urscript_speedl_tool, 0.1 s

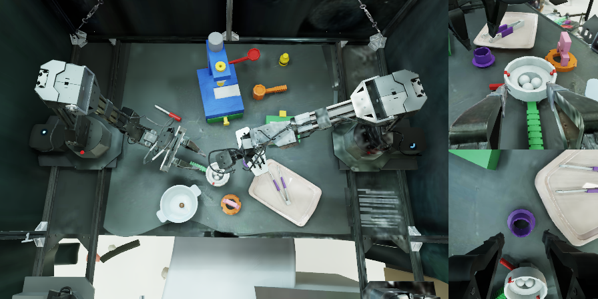R 98 925 232, 0 100 -1, 37 -1 -93, 48. L -70 907 216, 91 22 -36, -37 -2 -93, 37. Camera 983, 1 96 27, 100 -1 0

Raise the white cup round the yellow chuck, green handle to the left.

speedl(in_tool([-0.004, -0.001, -0.003, 0.00, 0.00, 0.00]), a=5) # right
rq_move(61) # right
speedl(in_tool([-0.024, 0.014, -0.011, -0.03, -0.01, 0.07]), a=5) # left
rq_move(105) # left
